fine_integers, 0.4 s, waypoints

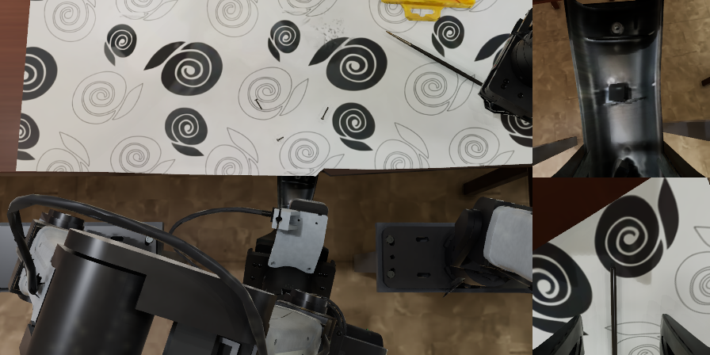R 194 -272 40, 0 0 -100, -87 50 -1, 49. L 24 -27 -59, 60 -7 -79, -14 -99 -2, 38. Camera -14 -1 725, 15 1 -99, 0 -100 -1
19421,-27222,4047,-15683,27191,-75,4899,2351,-2705,-5939,29400,-2221,10001,3817

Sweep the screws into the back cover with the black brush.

18674,-27130,3480,-15463,27361,227,4987,2364,-2716,-5930,29401,-2221,10002,0
